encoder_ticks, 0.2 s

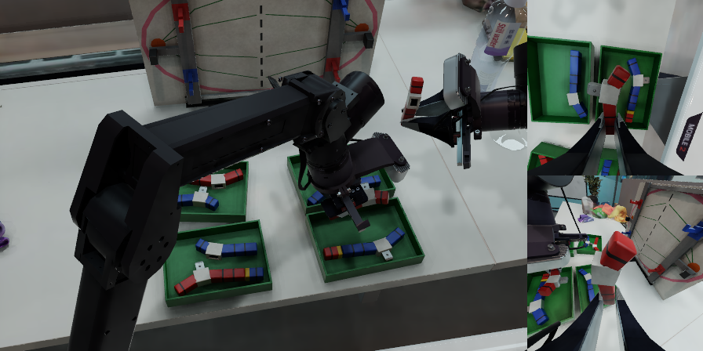R joints -7 91 53 -14 -66 -64, 361 -190 148, 35 87 -33, 93 -30 21, 16. L joints -53 118 99 -56 7 27, 263 -67 76, 2 -28 -96, -98 -18 3, 16. Camera -148 109 715, 60 -8 -79, -14 -99 0
1968,3086,2649,1891,1300,1319,16,1449,3386,3171,1407,2125,2355,16

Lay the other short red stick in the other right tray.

1969,3088,2649,1881,1285,1311,0,1411,3527,3373,1189,2025,2417,0
